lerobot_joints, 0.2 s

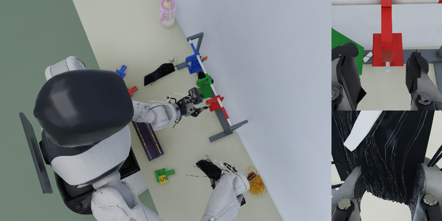R joints 33 -37 -55 -88 140 52 -27, 417 -376 135, -1 1 -100, -100 -7 1, 41. L joints 72 -99 -46 -107 114 37 -58, 486 -10 287, 94 -2 -34, -2 -100 0, 41. Camera 193 -221 1330, 11 23 -97, 92 -40 1
{"right_j1.pos": 32.5, "right_j2.pos": -36.6, "right_j3.pos": -55.0, "right_j4.pos": -87.9, "right_j5.pos": 140.0, "right_j6.pos": 51.9, "right_j7.pos": -26.8, "right_grip.pos": 34, "left_j1.pos": 72.0, "left_j2.pos": -98.6, "left_j3.pos": -46.0, "left_j4.pos": -107.2, "left_j5.pos": 113.5, "left_j6.pos": 37.3, "left_j7.pos": -57.8, "left_grip.pos": 34}

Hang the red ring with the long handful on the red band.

{"right_j1.pos": 32.5, "right_j2.pos": -36.6, "right_j3.pos": -55.0, "right_j4.pos": -87.9, "right_j5.pos": 140.0, "right_j6.pos": 51.9, "right_j7.pos": -26.8, "right_grip.pos": 30, "left_j1.pos": 69.7, "left_j2.pos": -99.3, "left_j3.pos": -47.8, "left_j4.pos": -103.7, "left_j5.pos": 110.8, "left_j6.pos": 36.8, "left_j7.pos": -55.6, "left_grip.pos": 28}
